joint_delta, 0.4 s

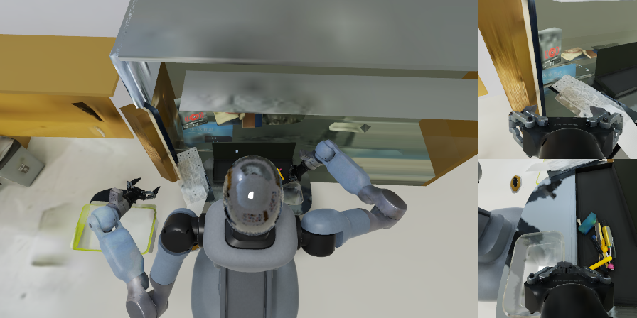R joints -20 32 -29 89 17 -14 -74, 360 -184 41, -22 56 -80, 97 9 -20, 2. L joints 98 -69 -89 -115 -12 28 70, 296 451 169, 76 -31 -57, -38 -93 0, 103. Camera -194 25 1354, 46 1 -89, 3 -100 0

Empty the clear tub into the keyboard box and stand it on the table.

R503503497491499502495520
